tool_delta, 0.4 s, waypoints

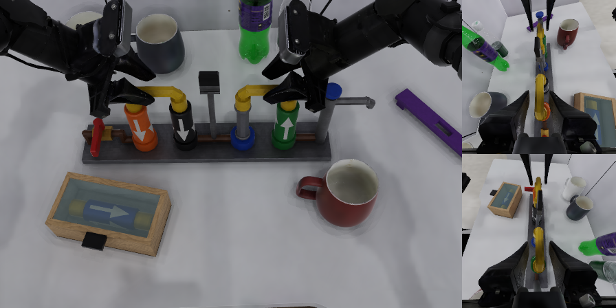R 53 546 439, -70 71 5, -1 -8 100, 36. L -138 549 439, 66 75 11, 1 14 -99, 34. Camera 719, -1 86 51, 100 2 0

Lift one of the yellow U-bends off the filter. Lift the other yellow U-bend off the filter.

R494501516500499500499 L500501515500500501501
